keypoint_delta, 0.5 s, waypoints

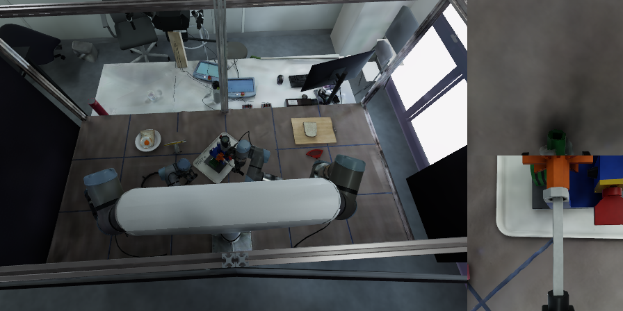R 26 1482 578, -10 99 -9, 62 13 78, 19. L -367 1621 602, -20 97 16, -69 -2 -72, 52. Camera 1651, 0 91 42, 100 0 0

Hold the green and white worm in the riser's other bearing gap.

R500500500511502515488497486 L499508500502500504496500497
